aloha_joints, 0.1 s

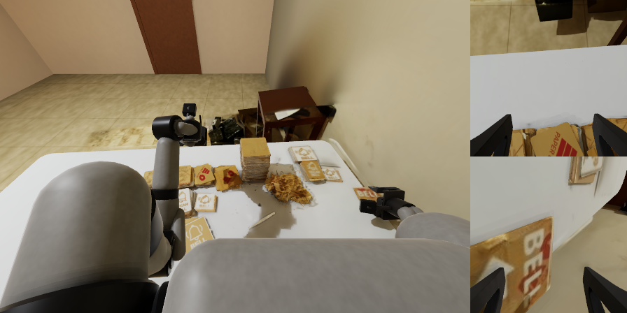R joints 35 28 48 -109 -53 -39 -35, 401 -466 35, 79 1 -61, 61 3 79, 59. L joints 0 9 5 -131 29 84 19, 565 215 182, 69 1 -72, 1 -100 0, 60. Torso joints 609. Base. Camera 66 59 603, 69 0 -72, 0 -100 0
[-0.001, 0.164, 0.093, -2.282, 0.499, 1.472, 0.325, 0.66, 0.617, 0.486, 0.837, -1.908, -0.918, -0.685, -0.604, 0.65, 0.609, 0.000, 0.000, 0.000]

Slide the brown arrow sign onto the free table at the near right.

[-0.001, 0.164, 0.093, -2.282, 0.499, 1.472, 0.325, 0.67, 0.626, 0.481, 0.837, -1.912, -0.914, -0.685, -0.609, 0.67, 0.609, 0.000, 0.000, 0.000]
